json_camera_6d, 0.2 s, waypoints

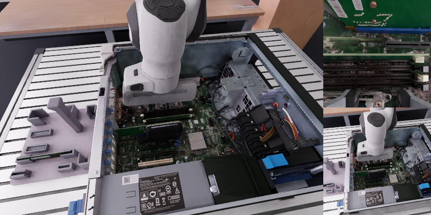R -8 -4 481, -5 58 81, -99 9 -12, 44. Camera 434, 0 -58 -82
{"arm": {"position": [-0.008, -0.004, 0.481], "rotation": [0.138, 0.811, -0.569, -0.989, 0.086, -0.118], "gripper": 0.044}}

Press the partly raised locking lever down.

{"arm": {"position": [-0.013, -0.033, 0.465], "rotation": [0.138, 0.839, -0.526, -0.988, 0.083, -0.127], "gripper": 0.078}}
